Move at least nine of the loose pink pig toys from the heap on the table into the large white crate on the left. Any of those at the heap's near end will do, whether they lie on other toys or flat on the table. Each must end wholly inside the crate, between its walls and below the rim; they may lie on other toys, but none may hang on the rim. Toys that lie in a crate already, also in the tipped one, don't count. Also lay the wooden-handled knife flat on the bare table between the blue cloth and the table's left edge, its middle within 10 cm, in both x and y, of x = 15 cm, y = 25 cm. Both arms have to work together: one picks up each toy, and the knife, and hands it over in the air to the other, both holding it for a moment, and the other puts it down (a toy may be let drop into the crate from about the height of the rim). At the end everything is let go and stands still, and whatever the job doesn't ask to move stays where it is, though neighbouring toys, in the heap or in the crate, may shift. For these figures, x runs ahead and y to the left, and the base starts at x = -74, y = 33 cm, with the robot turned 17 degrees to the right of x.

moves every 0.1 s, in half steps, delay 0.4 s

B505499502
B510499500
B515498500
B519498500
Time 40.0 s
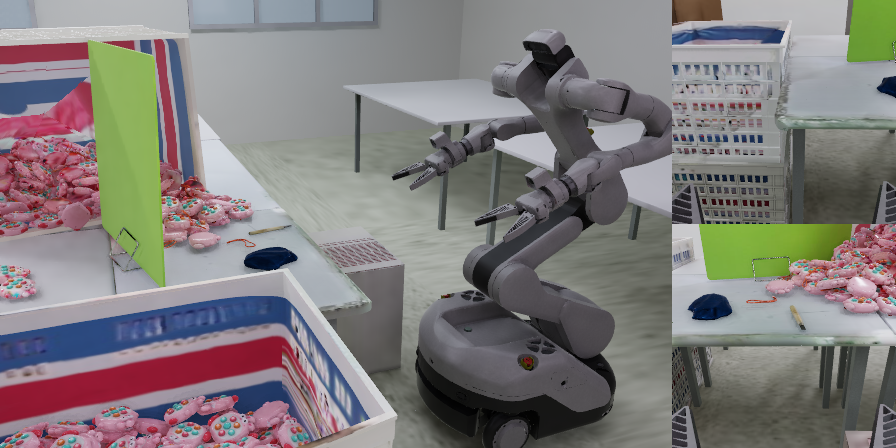C521 R552664790415538464461501592119e706610834 L601662668414536463460500592119e750608732 E500536

B521497500
B521497499
B521497499
B521496499
B521496500
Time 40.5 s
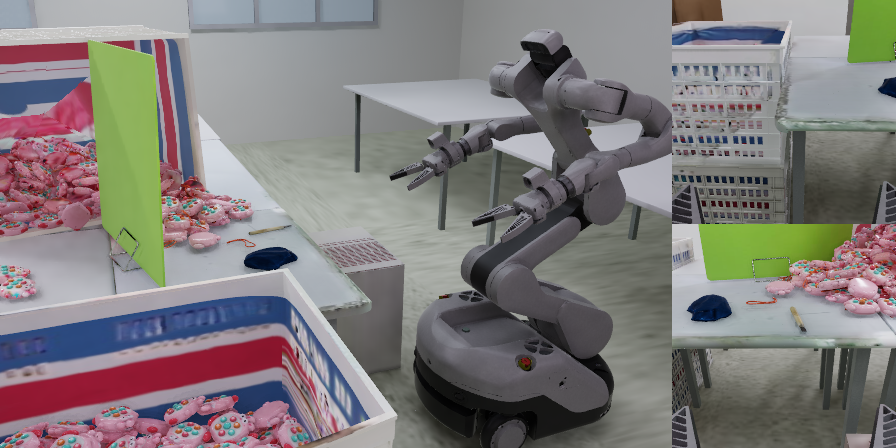C521 R548664788415538464461501592119e703610832 L597662667415536463460500592119e747608731 E500536

B522496500
B522496500
B522496499
B522496499
B522495499
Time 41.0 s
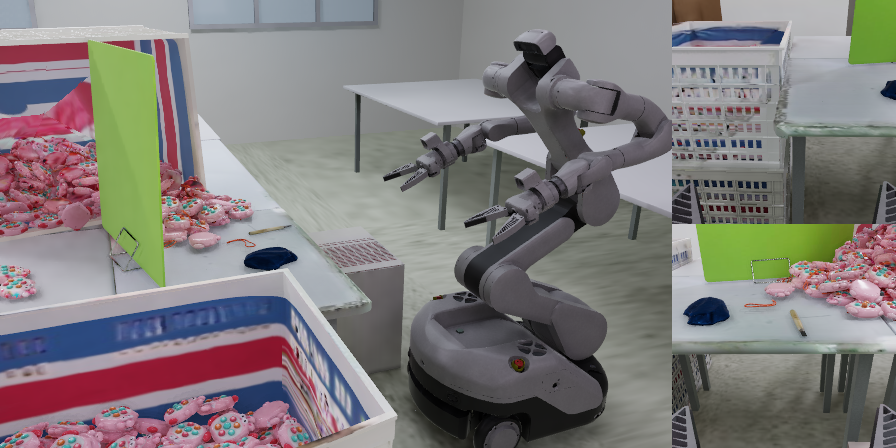C521 R542664787415538464461501592119e697610830 L591662665415536463460500592119e741608729 E500536

B522495500
B522495500
B521496499
B521496499
B521496499
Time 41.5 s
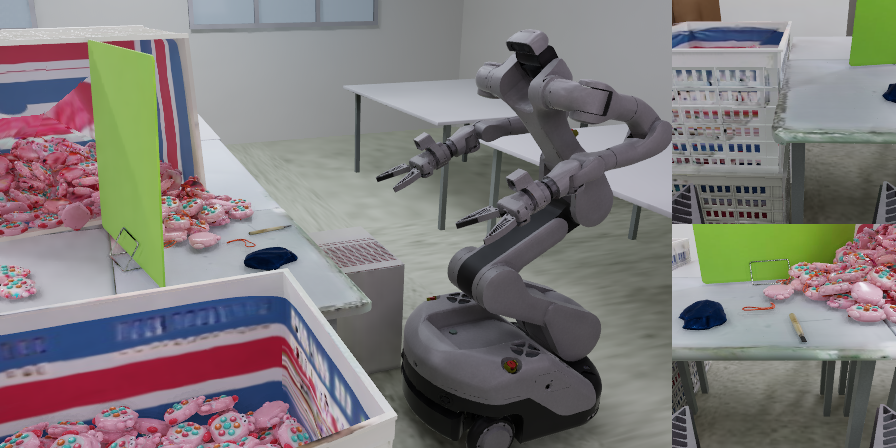C521 R536664785415538464461501592119e691610828 L585662663415536463460500592119e735608727 E500536

B521496499
B522496499
B522496499
B522495499
B522495499
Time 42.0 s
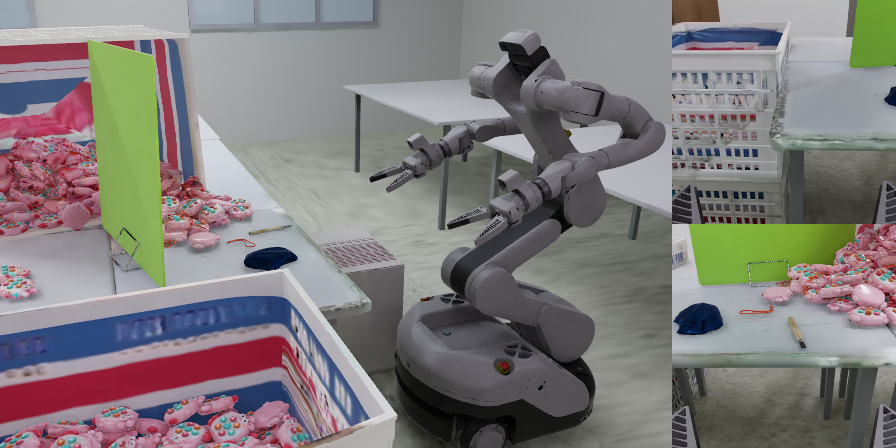C521 R531664783415538464461501592119e686610827 L580662661414536463460500592119e729608726 E500536

B522495499
B521496499
B521496499
B521496499
B522496499
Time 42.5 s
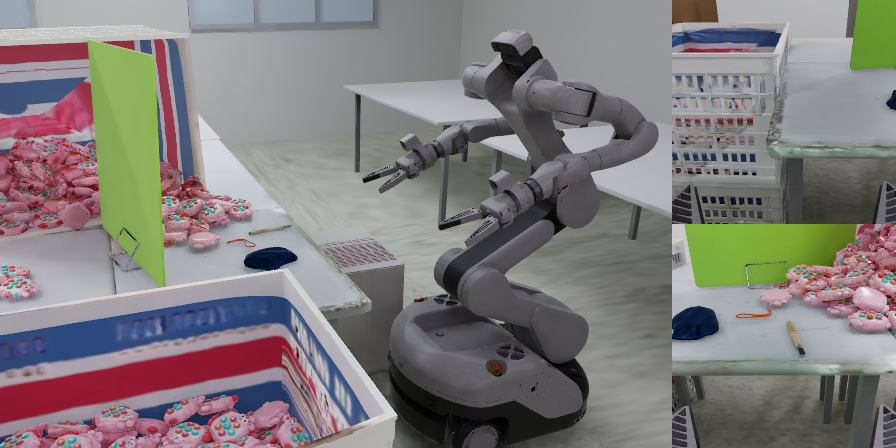C521 R525664782415538464462501592119e680610825 L573662659414536463460500592119e723608724 E500536

B522496499
B522496499
B522495499
B522495499
B521495499
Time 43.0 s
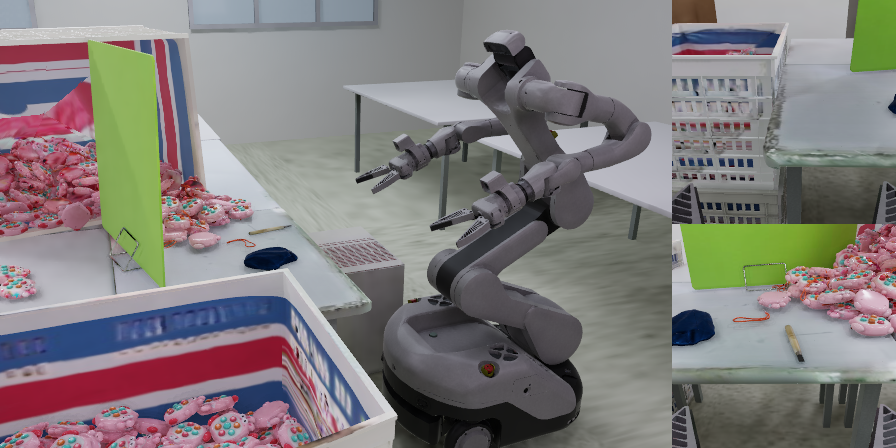C521 R518664780415538464462501592119e673610823 L566662657414536463460500592119e717608721 E500536

B521496499
B521496499
B522496500
B522496500
B522496499
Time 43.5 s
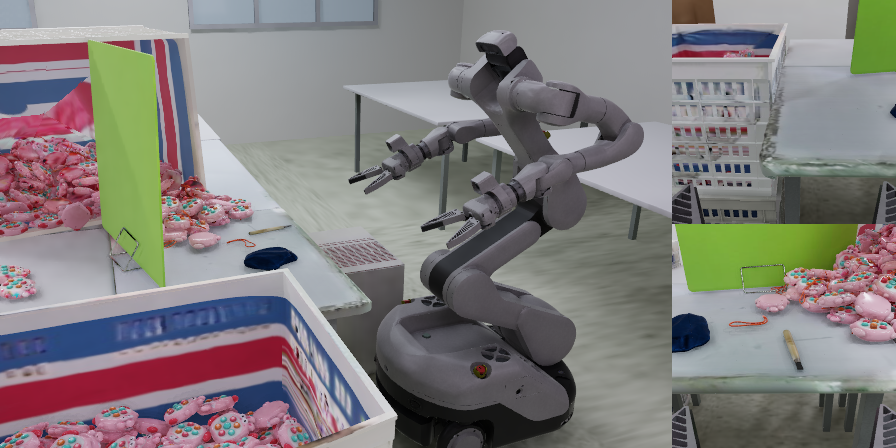C521 R512664778415538465462501592119e667610821 L560662656414536463461500592119e710608719 E500536

B522496499
B522496499
B522495499
B522495499
B521495499
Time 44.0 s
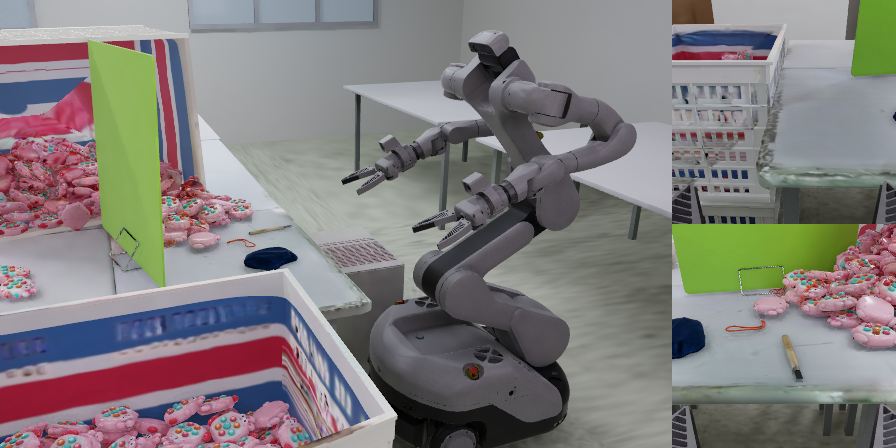C521 R506664777415538465462501592119e662610819 L555662654414536463461500592119e705608718 E500536

B521496499
B521496499
B521496499
B522496499
B522496499
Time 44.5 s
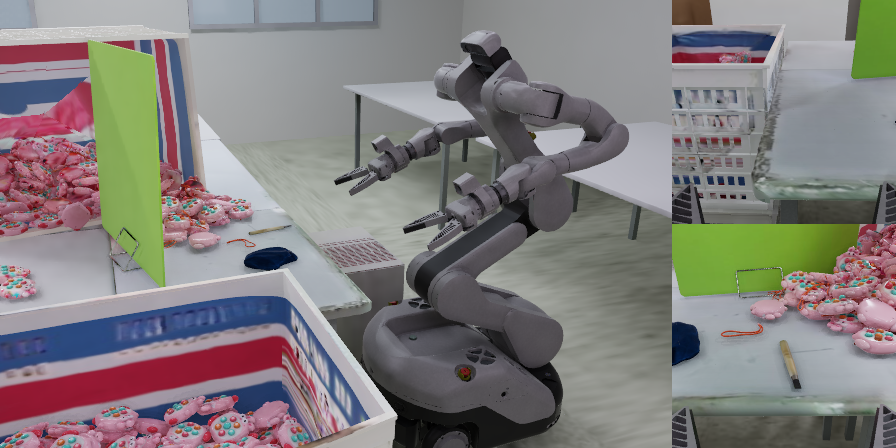C521 R500664775415538465462501593119e655610817 L548662652414536464461500592119e698608716 E500536

B522496499
B522495499
B522495499
B522495499
B522496499
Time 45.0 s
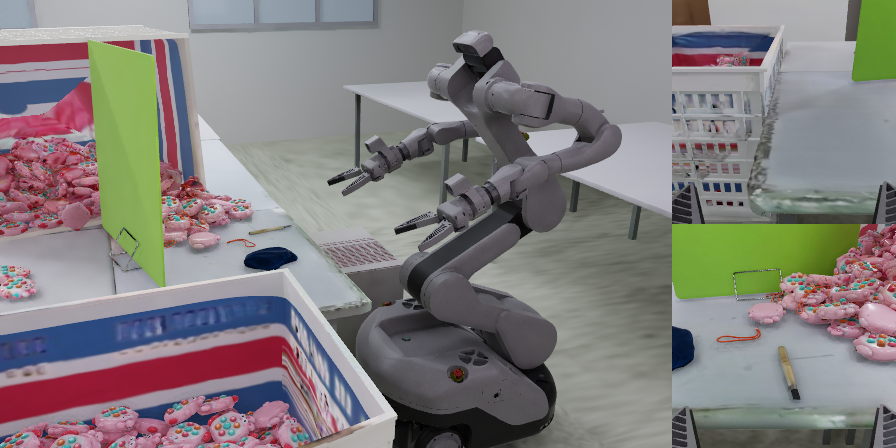C521 R494664773415538465462501593119e649610815 L542662651414536464461500592119e692608714 E500536

B522496499
B521496499
B521496499
B521496499
B521496499
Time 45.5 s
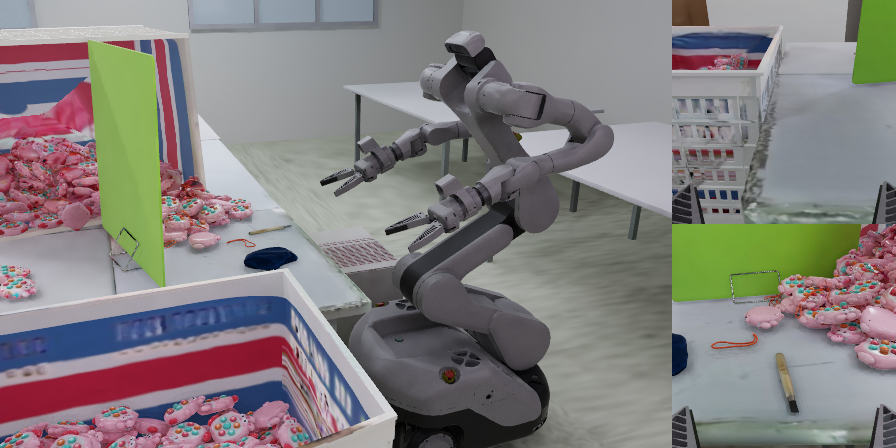C521 R488664772414538465462501593119e644610814 L536662649414536464461500592119e686608712 E500536

B522496499
B522495499
B522495499
B522495499
B522496499
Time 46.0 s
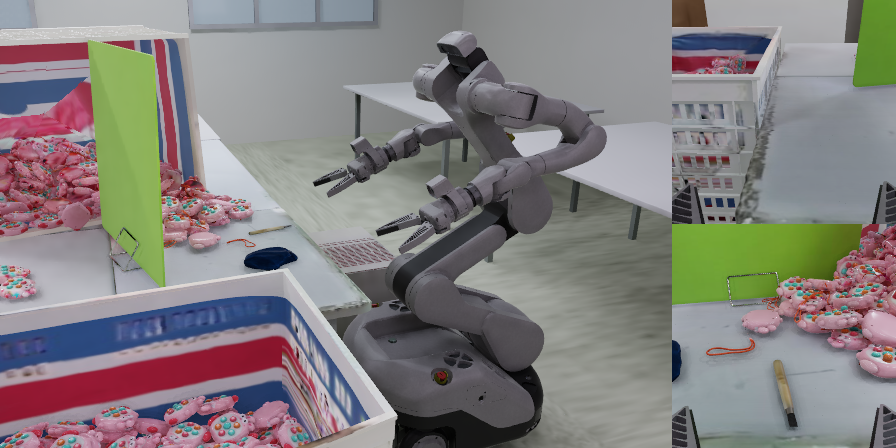C521 R482664770414538465463501593119e637610812 L529662647414536464461500592119e680608710 E500536

B522496500
B522496499
B522496499
B521496499
B521496499
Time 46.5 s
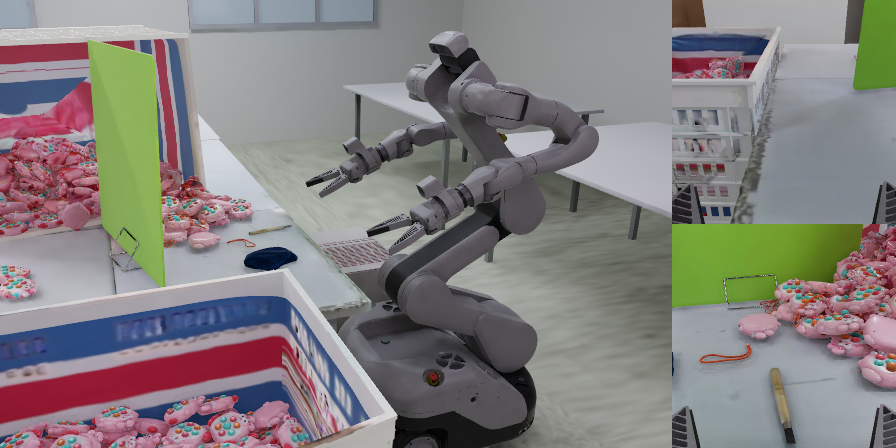C521 R476664769414538465463501593119e632610810 L523662646414536464461500592119e674608708 E500536

B521496499
B521495499
B522495499
B522495499
B522496500
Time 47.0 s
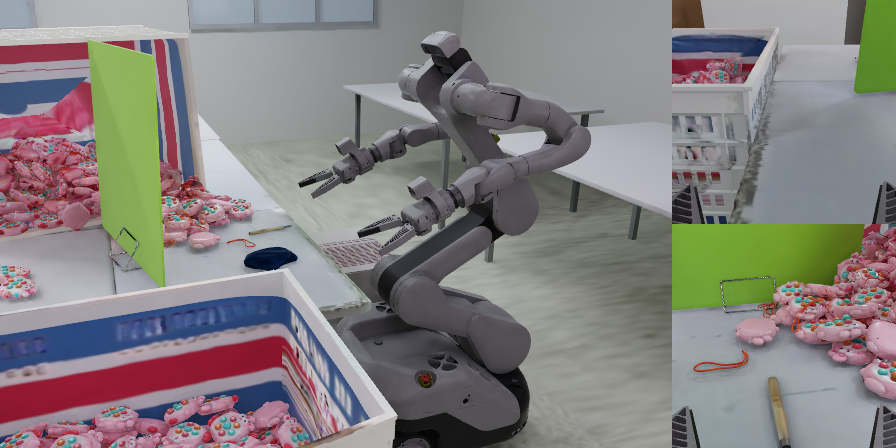C521 R470664767414538465463501593119e626610808 L517662644414536464462500592119e668608706 E500536

B522496499
B522496499
B522496499
B522496499
B522496500
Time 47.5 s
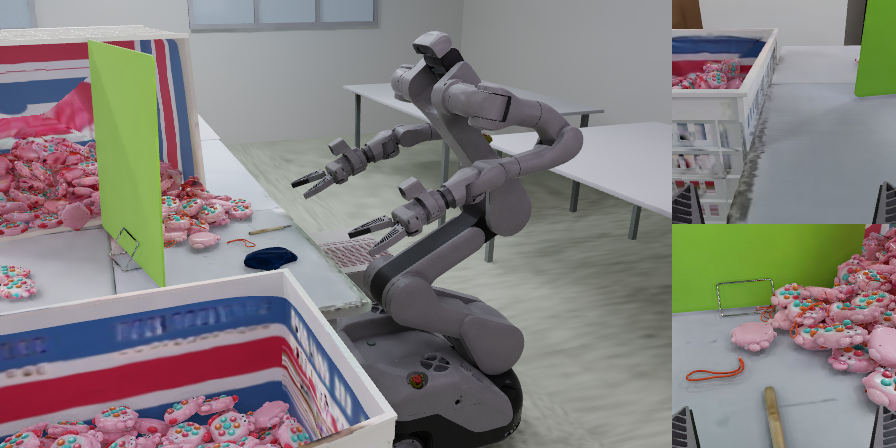C521 R463664765414538466463501593119e619610806 L510662643414536464462500592119e661608704 E500536

B521496499
B521495499
B521495499
B522495499
B522496499
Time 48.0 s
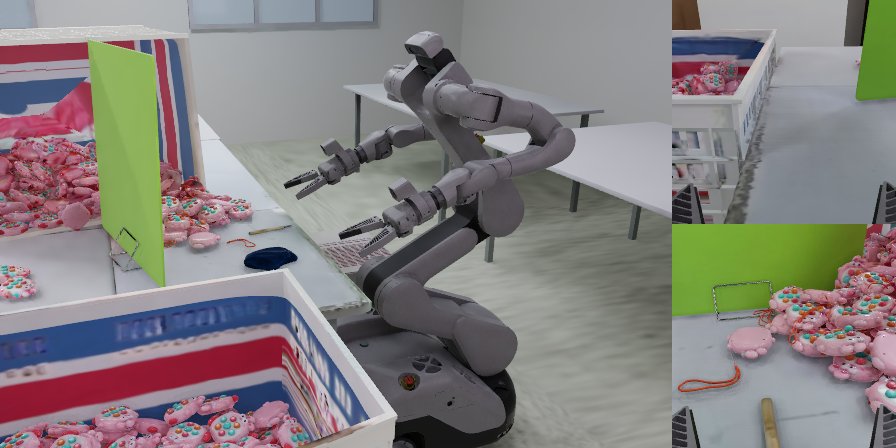C521 R457664764414538466463501593119e613610804 L504662641414536465462500592119e655608702 E500536

B522496499
B522496499
B522496499
B522496499
B522496499
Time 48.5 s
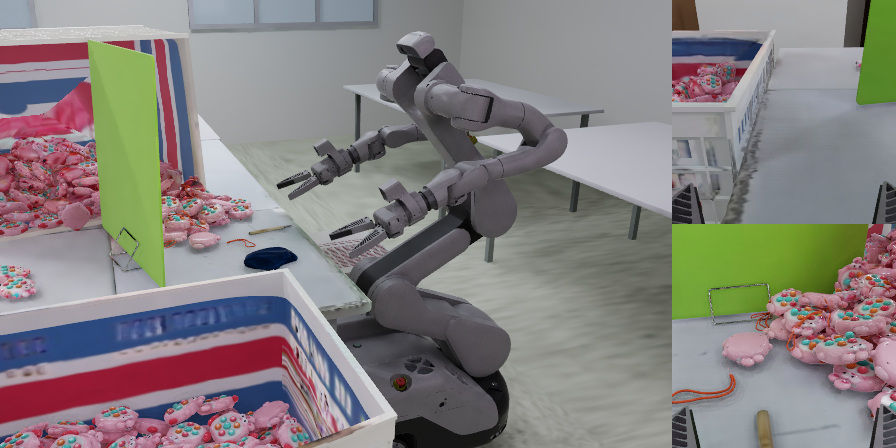C521 R452664762414538466463501593119e608610803 L498662639414536465462500593119e650608701 E500536

B522496499
B521495499
B521495500
B521495499
B522496499
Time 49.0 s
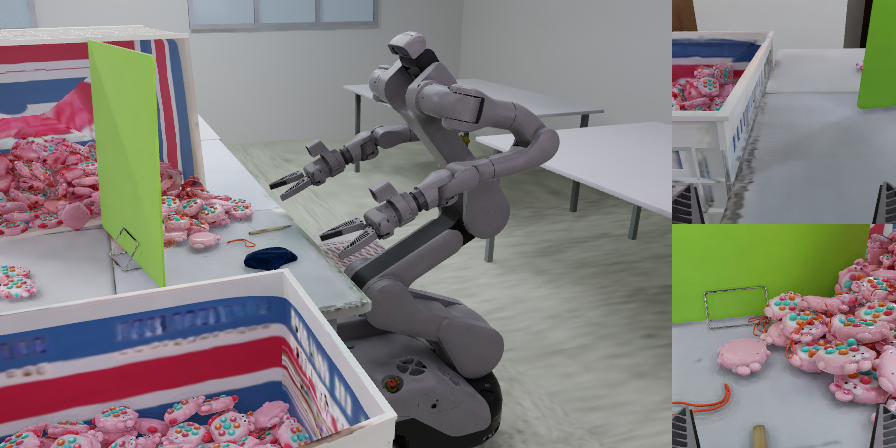C521 R446664761414538466463501593119e602610801 L492662638414536465462500593119e643608699 E500536

B522496499
B522496499
B522496499
B522496499
B522496499
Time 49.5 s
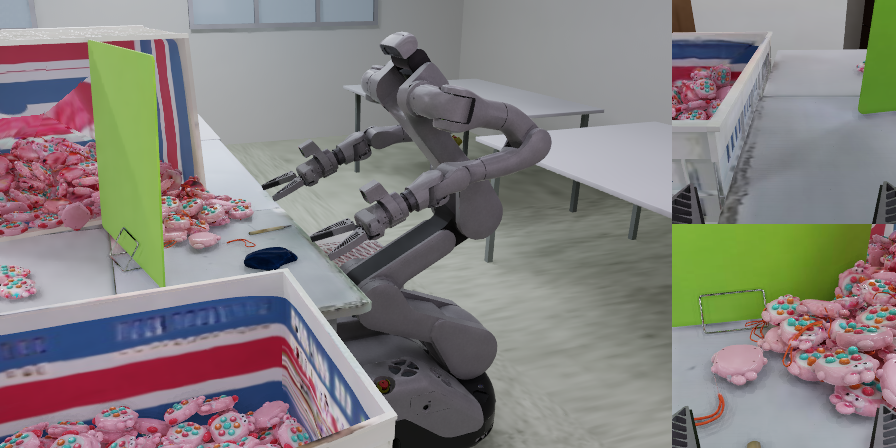C521 R440664759414538466464501593119e596610799 L486662636414536465462500593119e637608697 E500536

B522496499
B522496499
B521495499
B516496500
B511496500
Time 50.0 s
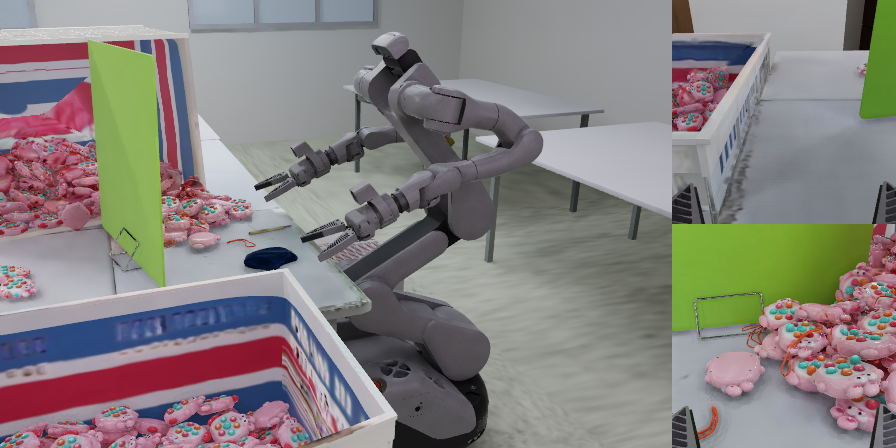C521 R434664758414538466464501593119e590610798 L480662635414536465462500593119e631608695 E500536

B507497500
hold
hold
hold
hold
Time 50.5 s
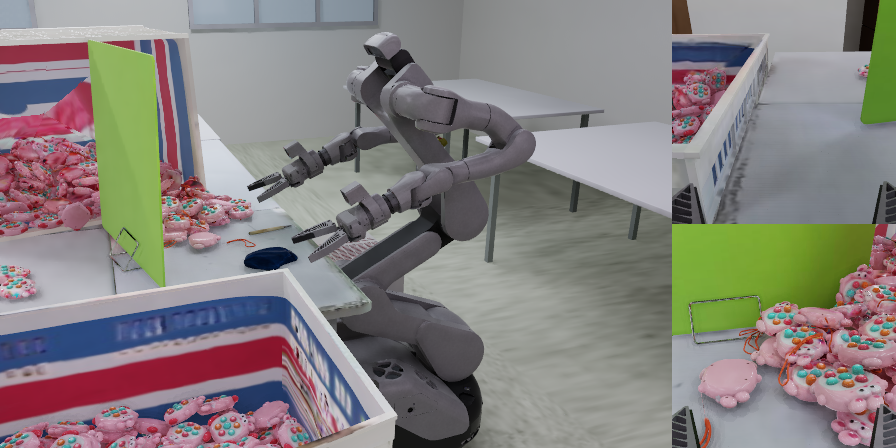C521 R429664757414538466464501593119e585610796 L475662633414536465463500593119e626608694 E500536

hold
R515500506501498496500
R531500510503496493500
R563504520508492486484
R589508530510490480484
R614508538512488475478
R629508543515486472486
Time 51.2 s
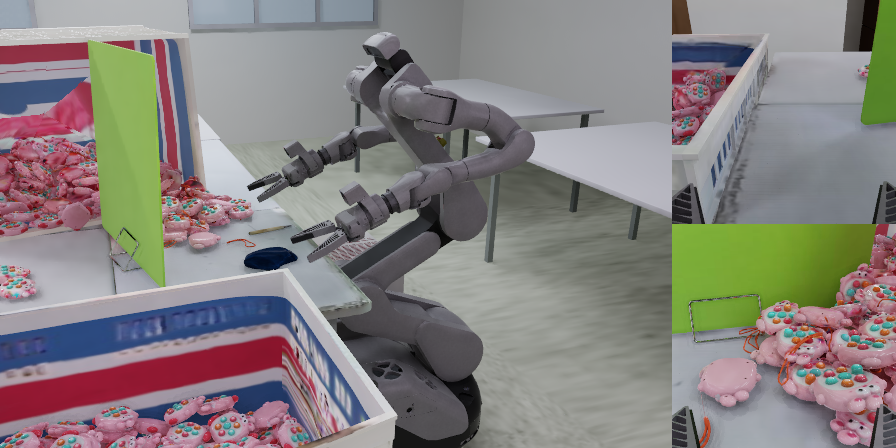C521 R433664758416542465462500592114e587600797 L474662633414536465463500593119e626608694 E500536

R623508541515486473482e496310500
R610506538512488475490e481334495
R581504525507490481491
R551502518505494487500
R524500509502498494500
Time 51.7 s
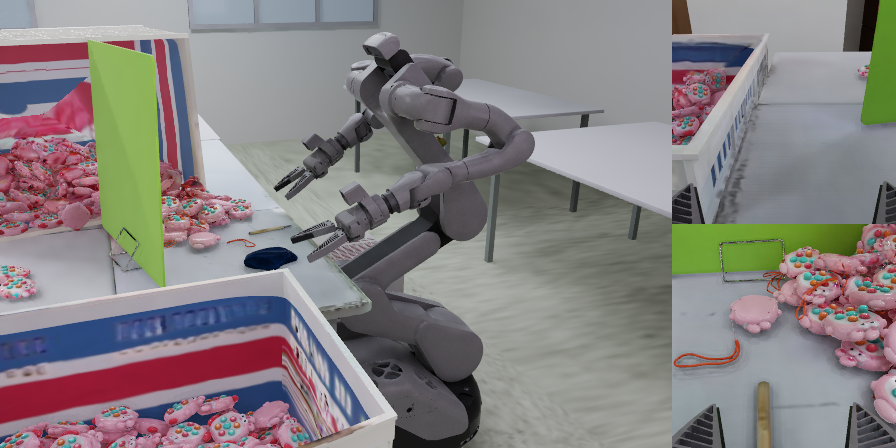C521 R460666768431562463451499587077e590570798 L474662633414536465463500593119e626608694 E500536

R508498501
R501496498
hold
hold
R490506492
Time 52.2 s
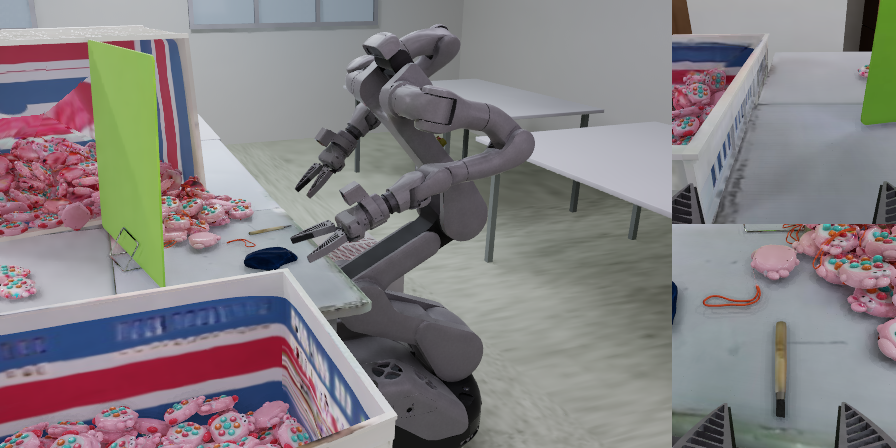C521 R469667771437568462448500586071e588554797 L474662633414536465463500593119e626608694 E500536

R482516486
R459532473502500501491
R442542461502500501491
R431546450499498502490
R428548448499498504494
R437546457499498504493
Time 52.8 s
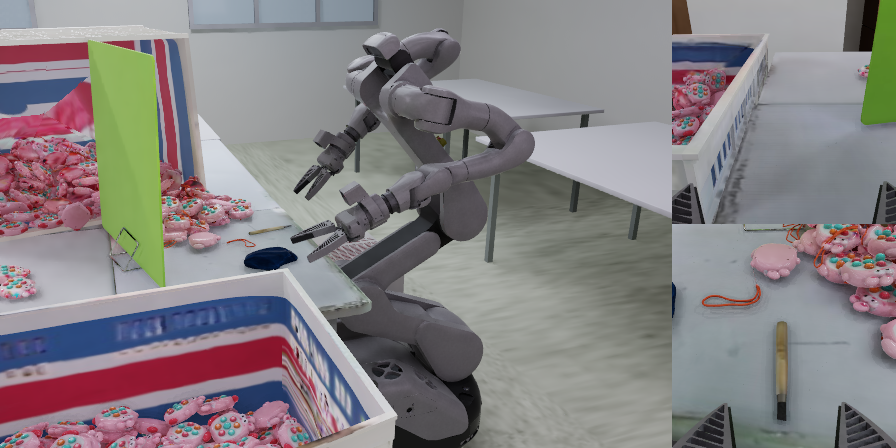C521 R465672768438569463449500586063e587568802 L474662633414536465463500593119e626608694 E500536

R448546469
R466534483
R479522492
R492512499e489514513
R497506501e493502512
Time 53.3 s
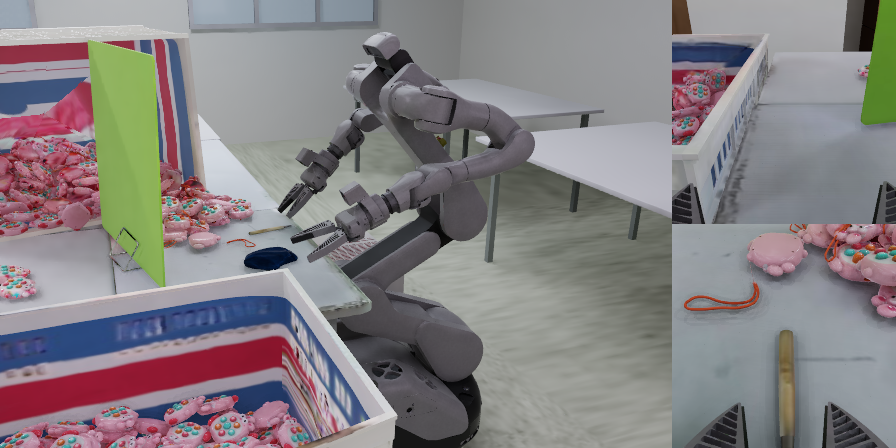C521 R452684759438569462448500585051e584598812 L474662633414536465463500593119e626608694 E500536

hold
hold
hold
hold
R499504502500502500493
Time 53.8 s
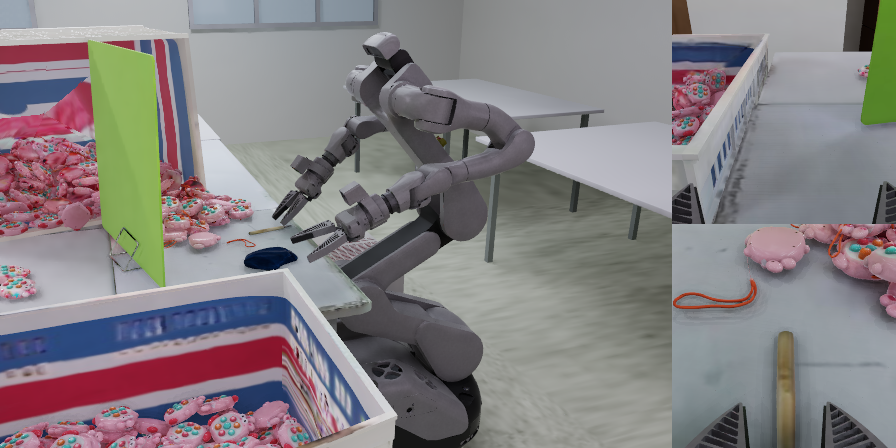C521 R450687758437568462448499585051e580606814 L474662633414536465463500593119e626608694 E500536

R497508501500502500493
R497510497
R495506496
R494506498500500500495
R494506500499500502495
R496512499
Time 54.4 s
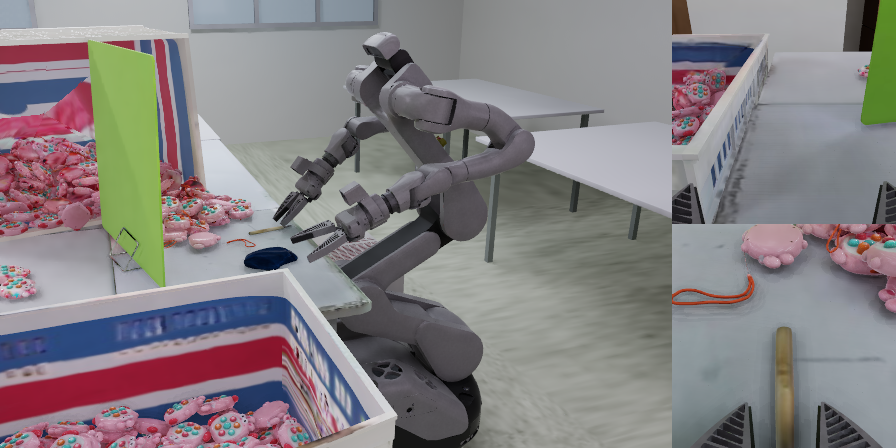C521 R450688758438569463449500586044e580607814 L474662633414536465463500593119e626608694 E500536

R497506497e492504510
R494502500e491504512
R497504497
R496506499
R497504497
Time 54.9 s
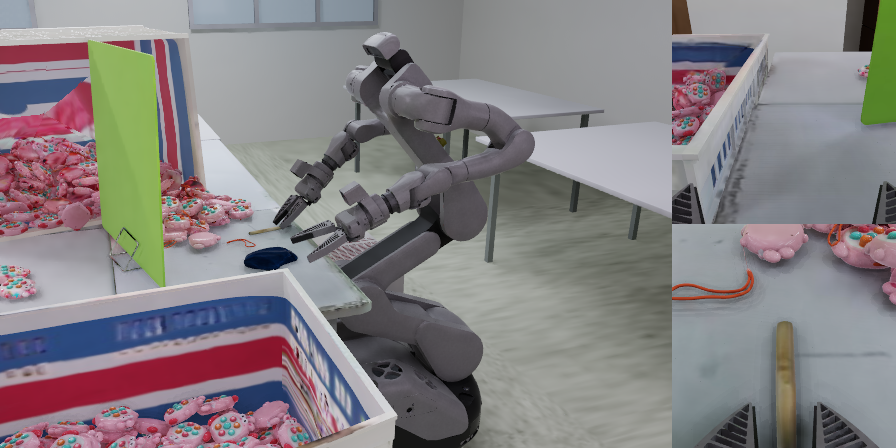C521 R449691758437568463449500586039e579608814 L474662633414536465463500593119e626608694 E500536

R496504499
R500500500
R500500500
hold
R500498500
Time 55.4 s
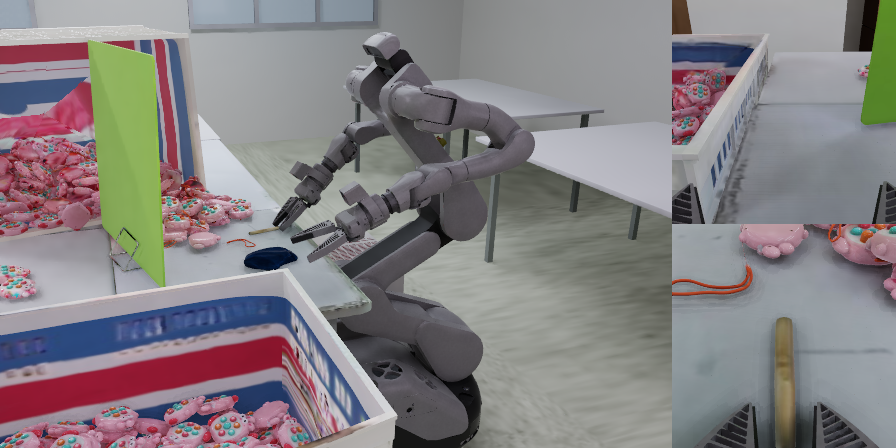C521 R449692757437568462449500586039e579608815 L474662633414536465463500593119e626608694 E500536

hold
R500498500500500500462
R500496500500500500462
R500496500500500500483
R500498500500500500489
R502500501500500500489
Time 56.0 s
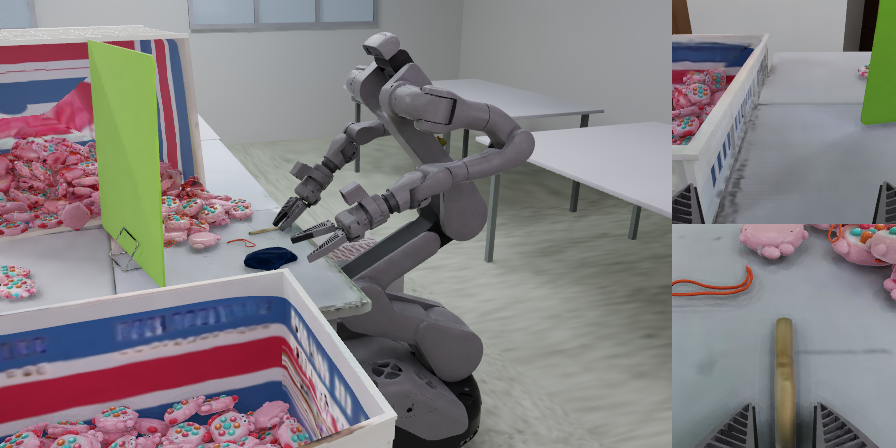C521 R449692757437568462449500586015e579608815 L474662633414536465463500593119e626608694 E500536

R502500501500500500489
hold
hold
hold
R498490499 L494496504498506499500
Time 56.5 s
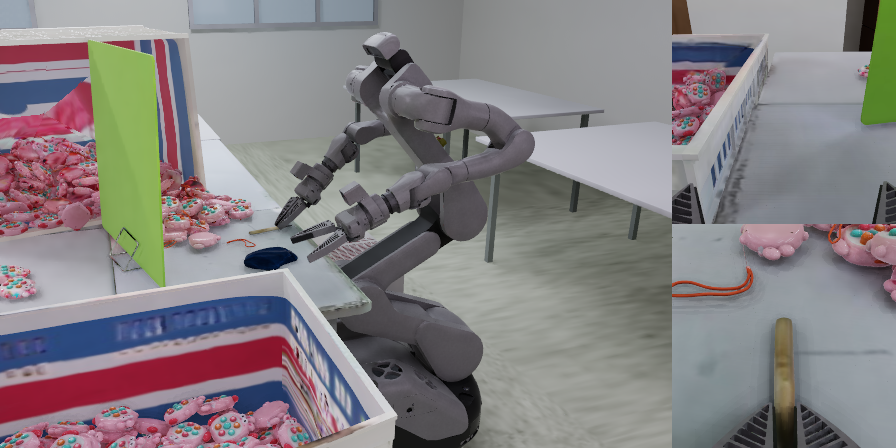C521 R449692758437568462449500586012e579608815 L474662633414536465463500593119e626608693 E500536

R498480499 L489494511494512498500
R495458485502492501490 L474488522490524498492
R493442469501484503490 L465484529486534497492
R482422442501472509490 L453478538482542495489
R473412425504464512490 L447474544479548494493
R466416416505456515490 L443470549477552493488
R463426413506450517490 L443470549476554495492
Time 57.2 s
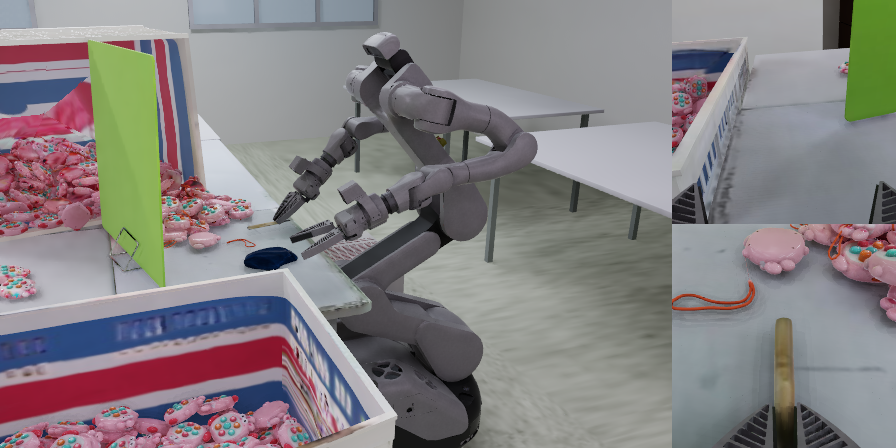C521 R447684756438567460444498583012e574611818 L471661636410537476477507597110e626610685 E500536

R458444415505446519490 L443470549478554496488
R454460420507446522490 L444474545477552493493e433518352
R450466423507446522490 L445474543477552493489e420502347
R450466423507444522490 L445474543474552494493
R449466427507444522490 L446474539474552494488
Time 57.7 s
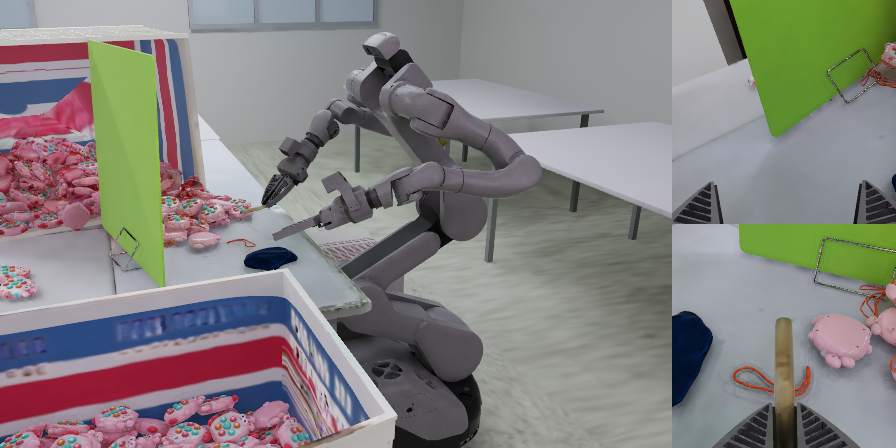C521 R438665734451562438416485552012e543626833 L457655649410542513527528592088e616617653 E500536

R449468427508446523490 L447472537474552494492
R446468430508446524490 L446472535474552494488
R444464429508446524490 L444470534474552494493
R448462430506452524490 L444476528477542498492
R449456431504456523490 L445478521478534500500
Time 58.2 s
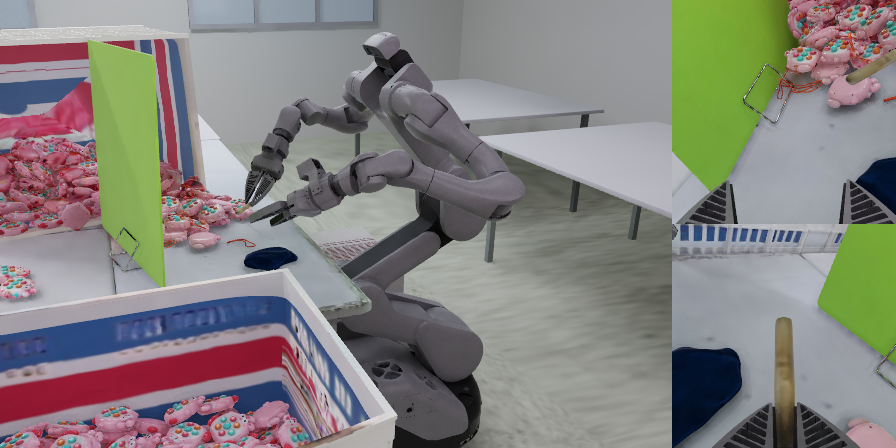C521 R428658715476559423405468505012e504623840 L445650661427553543566540563067e593612621 E500536

R460456437504470519490e401506445 L448494525485522501500
R465452435502478518490e423556427 L442496516489512506500e424502481
R474450439498490512490e449556437 L450500517495506507500e446544494
R487460456495498507490 L457502522
R498488482 L470506516
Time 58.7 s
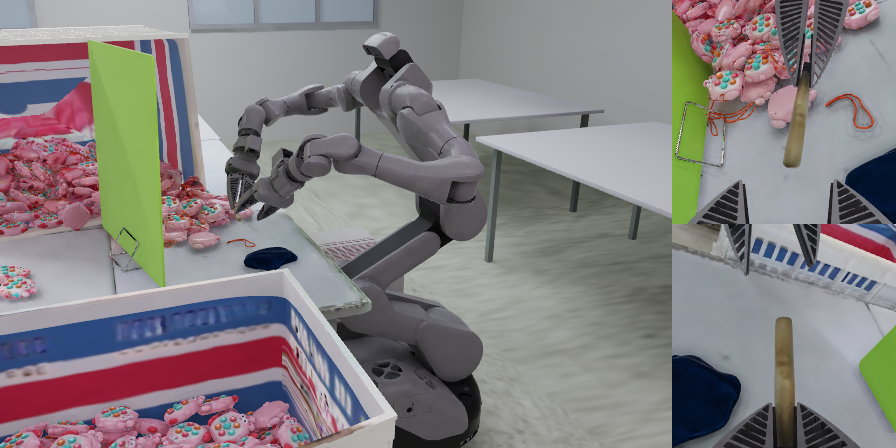C521 R424658701497562422413460472012e477614837 L436652671446563555584542535057e568600605 E500536

R500498494 L479504509
L487500501499498502460
Re502510494 L493498497499498502460
Re502510494 L496498499500500500463
L500500500500500500484
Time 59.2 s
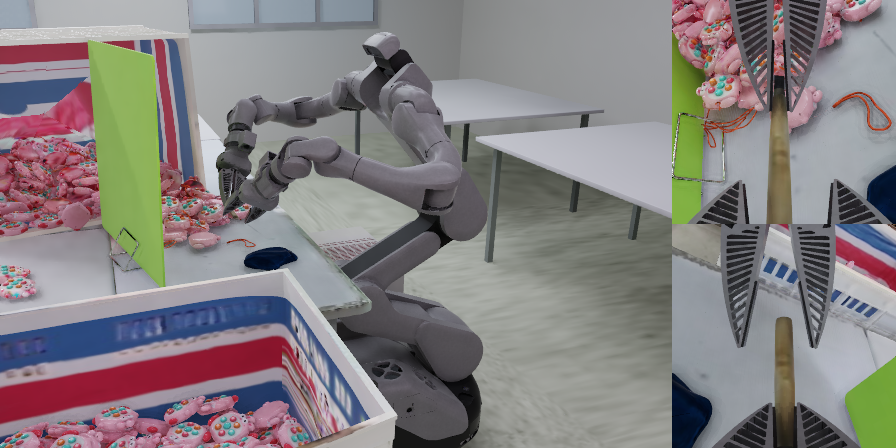C521 R421651692497561420417454468012e469621828 L428654675446563555584545531057e557603603 E500536

L500500500500500500484
L500500500500500500484
hold
hold
hold
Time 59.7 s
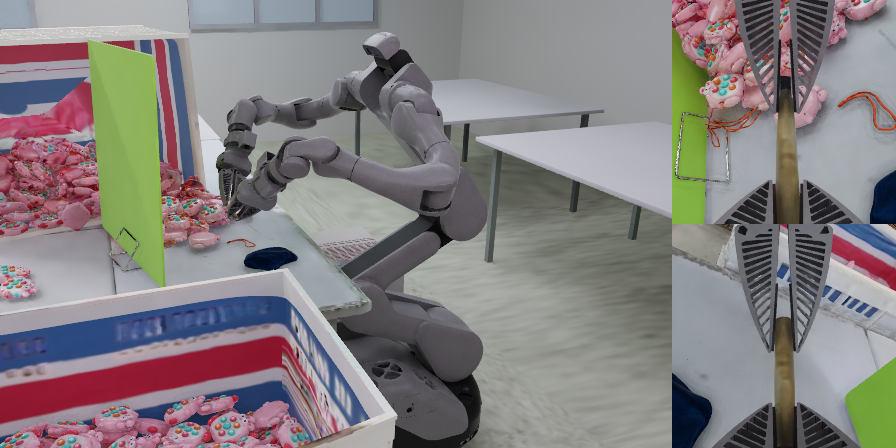C521 R421652692497561421417454468012e469622828 L427654675445563555583545532016e556603603 E500536

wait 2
R497500501500502500539
R499500502500502500539
R500500500500500500530
R503498499498498499507
hold
R504498500
R503498499
R504492512501500498505
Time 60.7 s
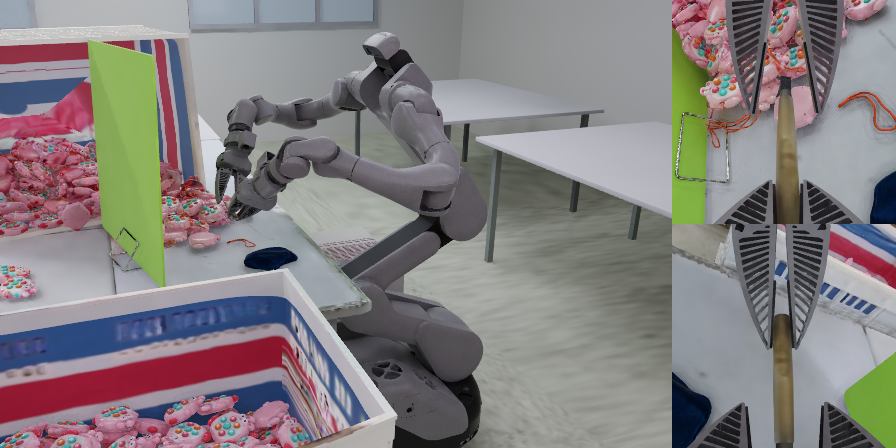C521 R420652692496561421417454469049e469622828 L427654675445563555583545532016e556603603 E500536

R503484525501502498505
R507486554500512496511 L507502488
R515492577499518491510e576496549 L513504477501498498490
R532524607502528484515e620536540 L537516461505488493490
R535538625499542476511 L554524448509482488490e573504516
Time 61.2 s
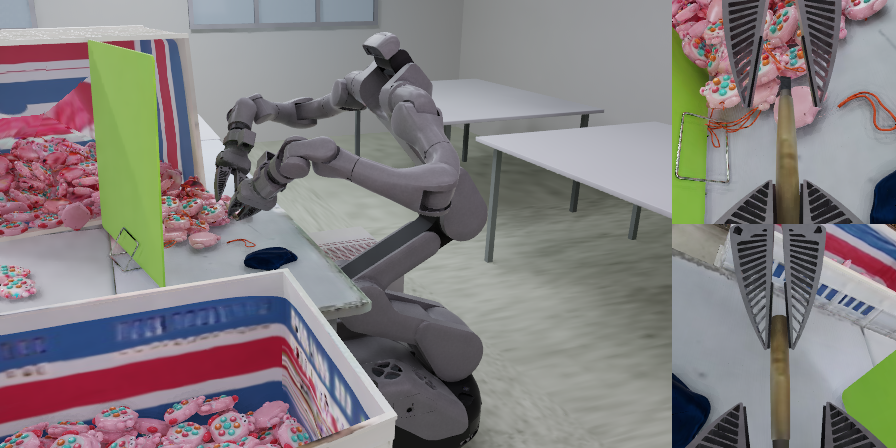C521 R420649695496561421417454469052e473622830 L427654675445563555583545532016e558603603 E500536

R538548639498550471514e674560522 L586554445512474479490e597524531
R540552640497552469511 L600566442516464476490
R533540637496552473514 L615578448520458471490
R528534637497554475510 L618578449522456470490
R525530636497554475514 L615572446522454472490
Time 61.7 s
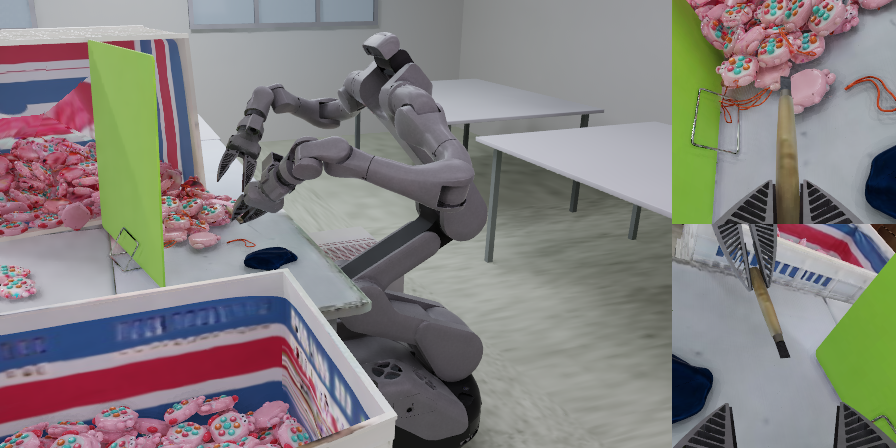C521 R421645721477559423408461497073e497625838 L434654661440563549580541544016e571603607 E500536

R525528634495554474511 L612566443521454474490
R525526634494554476514 L604564448520456476490
R525524634496554477510 L594562451518460477490
R526522632493552478514 L571562461514470482490
R524522632493552478510e556490477 L551564473509478487490
